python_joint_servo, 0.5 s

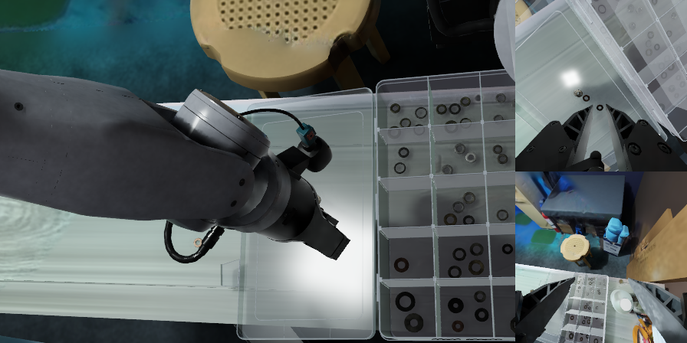R joints -36 -28 47 -122 145 48 -80, 454 -191 297, 54 11 -83, 15 -99 -4, 82. L joints 162 84 -121 -102 -150 18 15, 327 16 34, 1 -16 -99, -57 -81 13, 19. Camera 152 -187 866, 27 31 -91, 9 -95 -29
right.servo_j([-0.624, -0.483, 0.818, -2.123, 2.535, 0.844, -1.398])
right.gripper.move(0.082)
left.servo_j([2.824, 1.461, -2.104, -1.774, -2.615, 0.322, 0.255])
left.gripper.move(0.019)

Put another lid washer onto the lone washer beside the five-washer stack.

left.servo_j([2.817, 1.508, -2.065, -1.762, -2.637, 0.294, 0.215])
